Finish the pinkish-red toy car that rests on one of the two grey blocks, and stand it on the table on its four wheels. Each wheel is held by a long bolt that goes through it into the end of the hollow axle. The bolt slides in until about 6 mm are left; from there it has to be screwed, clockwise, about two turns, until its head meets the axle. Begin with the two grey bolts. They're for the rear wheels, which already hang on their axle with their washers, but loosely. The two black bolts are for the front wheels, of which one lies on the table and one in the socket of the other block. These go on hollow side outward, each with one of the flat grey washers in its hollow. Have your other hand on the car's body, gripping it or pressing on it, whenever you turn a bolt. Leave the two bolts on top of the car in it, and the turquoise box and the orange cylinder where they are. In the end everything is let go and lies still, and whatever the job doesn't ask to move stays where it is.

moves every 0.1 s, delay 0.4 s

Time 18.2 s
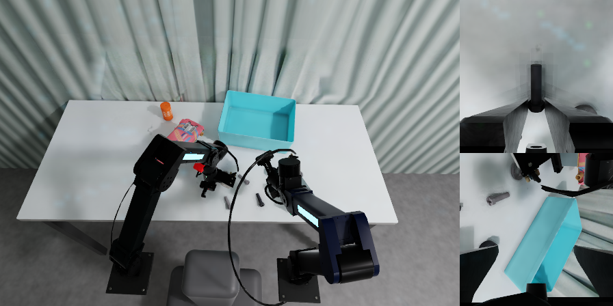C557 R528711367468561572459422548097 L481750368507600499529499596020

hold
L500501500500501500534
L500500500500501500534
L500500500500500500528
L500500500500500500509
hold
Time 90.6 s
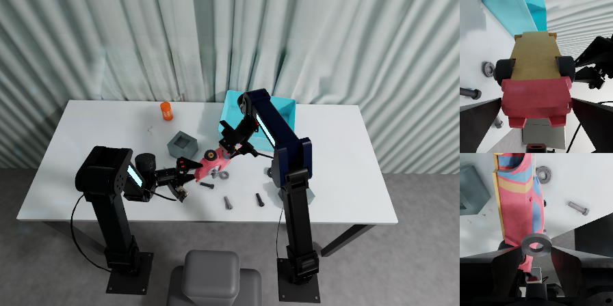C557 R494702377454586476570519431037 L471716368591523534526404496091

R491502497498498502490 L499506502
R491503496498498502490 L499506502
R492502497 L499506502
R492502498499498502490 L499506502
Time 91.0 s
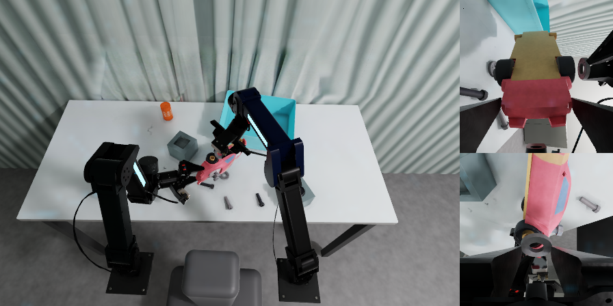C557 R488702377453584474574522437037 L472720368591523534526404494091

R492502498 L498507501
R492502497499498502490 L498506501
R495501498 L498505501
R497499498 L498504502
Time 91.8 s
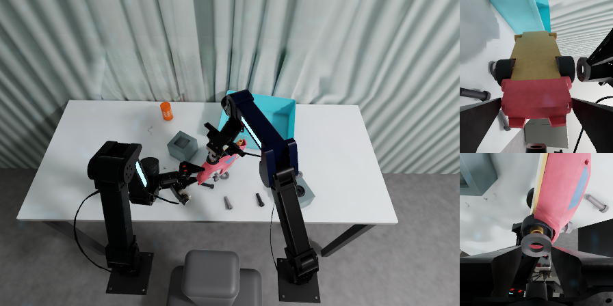C557 R483705376453584472577523440037 L473722368591522534526404493091

R499498499
hold
hold
hold
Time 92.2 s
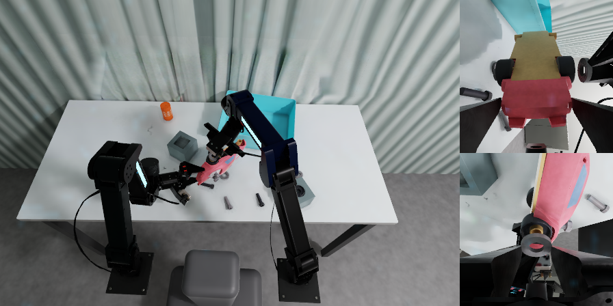C557 R483705376453583471576523440037 L472723368591523535527404494091

hold
hold
hold
hold
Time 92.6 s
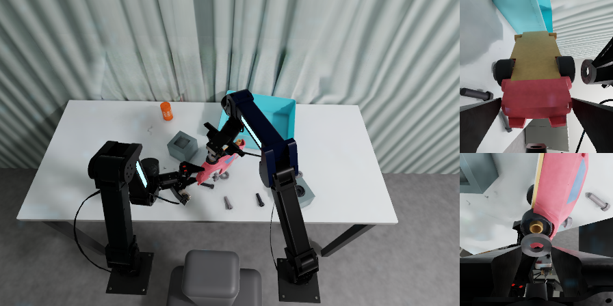C557 R483704376452583471576523440037 L472723368590523536527404495091

hold
R500503501
R499506501
R499509502
R498508502
R497507502
R497507501
R497505501
R498502501
hold
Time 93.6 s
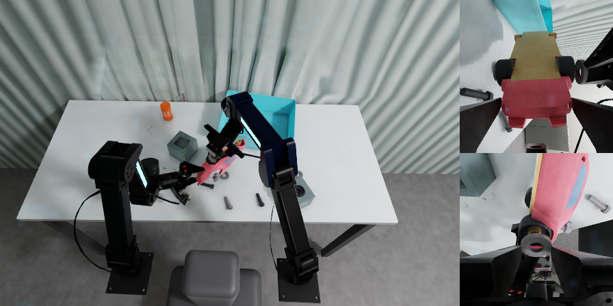C557 R483707376452583470576522439037 L472723368590523536527404495091

hold
hold
R498501501
R498502501501500500490
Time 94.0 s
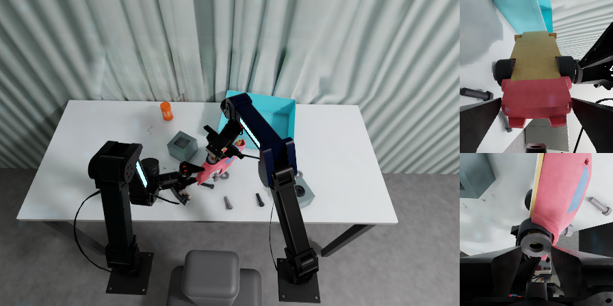C557 R482709376452583470576523440037 L472723368590523536527404495091

R499503501
R499504500
R500502500
hold
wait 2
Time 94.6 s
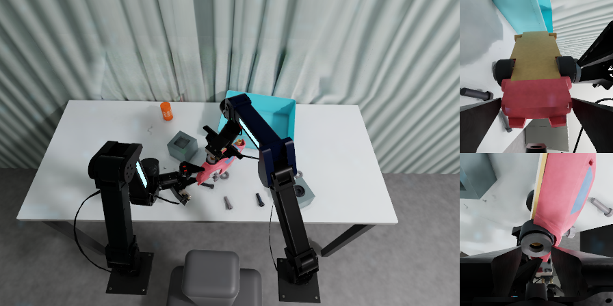C557 R482709377452583471576523440037 L472723368590524536527404495091

R500500500501500500518
R500500500501500500518
R500500501501500500516
R503501499 L499499501
R503502499 L499499502
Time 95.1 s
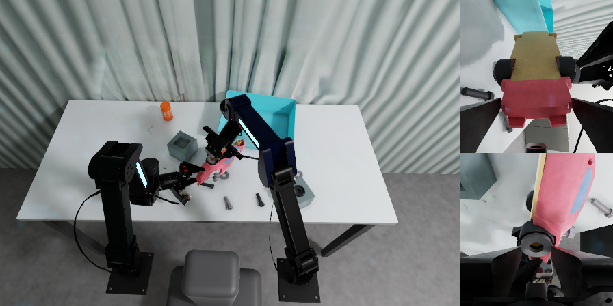C557 R482710377452583471576523440037 L472723368590524536527404495091

R503501499 L499499502
R503501499 L499499502
R503501499 L499499502
R502501500 L499499502
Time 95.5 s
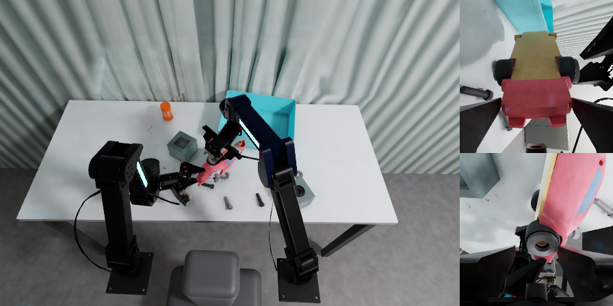C557 R481709377451582472576525440053 L473723368591524535527404495091

R503499501 L499499502
R504497501 L499500502
R505496501
R500493503 L501502498
R497494503501499503500 L502502496
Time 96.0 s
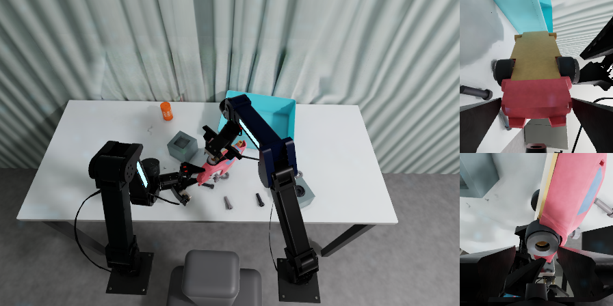C557 R481709377451583472576525440053 L473723368591523534527404495091

R496496502501499503500 L502501496
R495498501500500503500 L501501497
R495498502500500503500
R495498502501500503500
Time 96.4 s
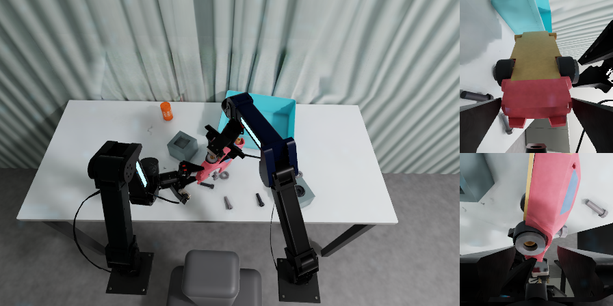C557 R484708377454584472577522439053 L472723369590523537527404494091

R495497502501500503500
R495497502501500503500
R495496501501500503500
R497498500
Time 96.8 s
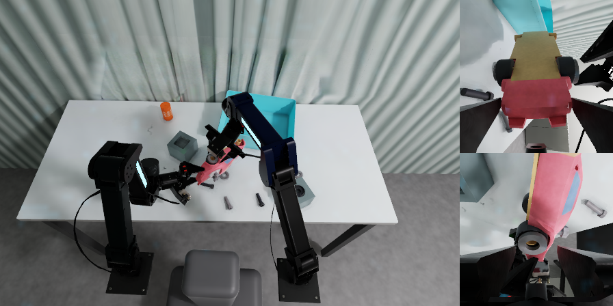C557 R484708377454584471577521439053 L472723368590524536527404495091

R498498500
R499498500
hold
hold
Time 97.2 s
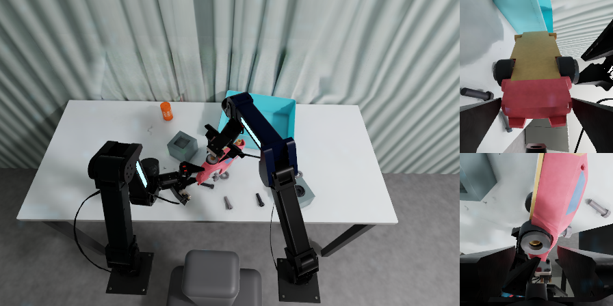C557 R483708377452583472576523439053 L472723368590524536527404495091

hold
hold
hold
R498502500
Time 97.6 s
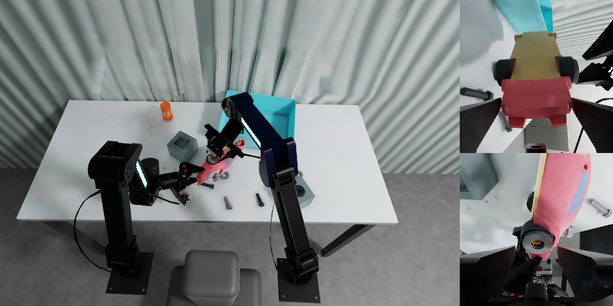C557 R483708377452583472576524440053 L472723368590524536527404495091

R495504500
R495504500
R496505500
R497505501
R498505501
R498504501
R499502501
R499502501
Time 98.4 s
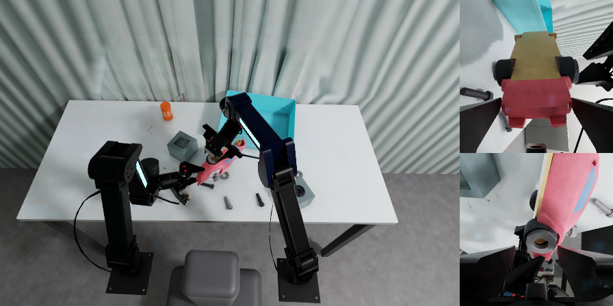C557 R481708377452583473576525440053 L472723368590524536527404495091

R499503501
R499503500
R499503500
R499502500
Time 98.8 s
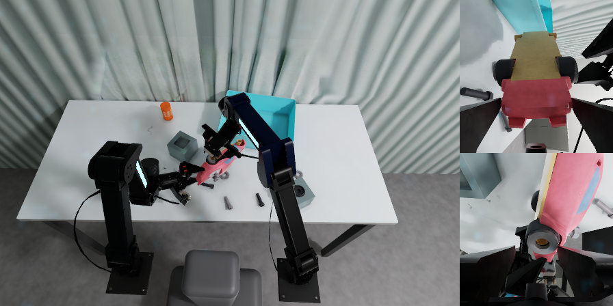C557 R480708378451583473576525440053 L472723368590524536527404495091

R500503499
R500503499
R500503499
R500503499
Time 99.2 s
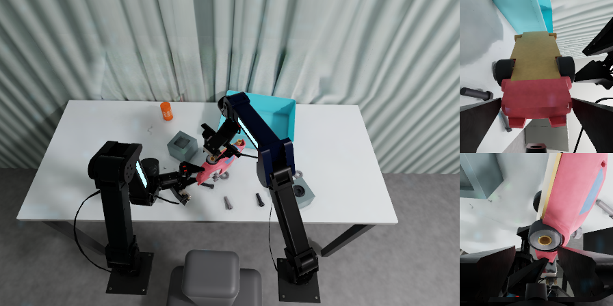C557 R480708378451583473576525440053 L472723368590524536527404495091

R501503499
hold
hold
hold
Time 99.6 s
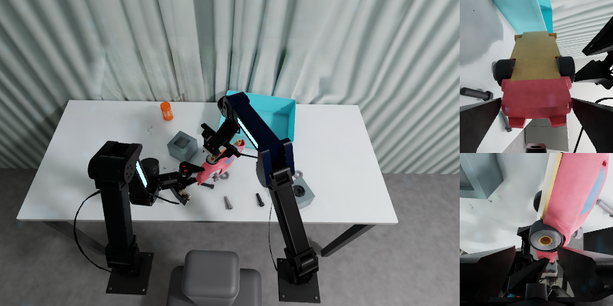C557 R480708378452583473576525440053 L472723368590524536527404495091

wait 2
R506491502501498500512
R513482504503497499512
R518480500508494498507
R520485495513491497500
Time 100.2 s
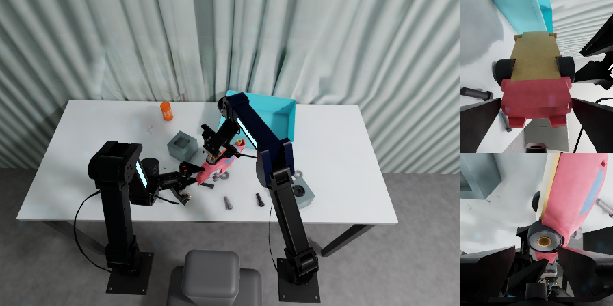C557 R480709378452583472576524440053 L472723368590524536527404495091

R519489489519486496500
R519493487523483496500
R522500482524482494500
R523503480525482494500
